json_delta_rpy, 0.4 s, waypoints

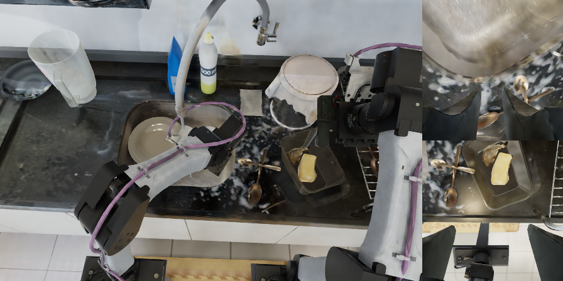R 276 -272 306, 47 0 -88, 2 -100 1, 87. L 312 -11 70, 39 9 -92, 82 -49 29, 25. Camera -32 0 849, 48 1 -88, 4 -100 1

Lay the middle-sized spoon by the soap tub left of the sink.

{"right": {"position": {"x": 0.1, "y": 0.0, "z": 0.2}}, "left": {"position": {"x": 29.1, "y": -96.1, "z": -22.1}, "rotation": {"roll": -7.8, "pitch": 16.9, "yaw": 6.2}}}
